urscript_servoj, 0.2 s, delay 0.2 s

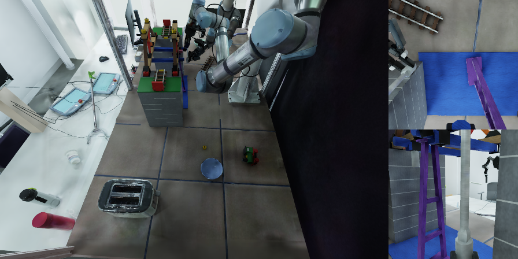R joints 25 -79 113 -190 -71 202, 486 -186 178, 65 74 -17, 75 -66 0, 20. L joints -33 -161 -94 -64 -95 -252, 500 -67 347, 31 1 -95, -7 100 -1, 20. Camera 384 1118 1019, 2 -57 -82, -100 -5 1
servoj([0.4394, -1.3750, 1.9682, -3.3111, -1.2381, 3.5194]) # right
rq_move(198) # right
servoj([-0.5797, -2.8093, -1.6338, -1.1100, -1.6656, -4.3977]) # left
rq_move(196) # left

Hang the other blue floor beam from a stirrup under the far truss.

rq_move(255) # right
servoj([-0.5863, -2.8109, -1.6245, -1.1187, -1.6696, -4.3935]) # left
rq_move(255) # left
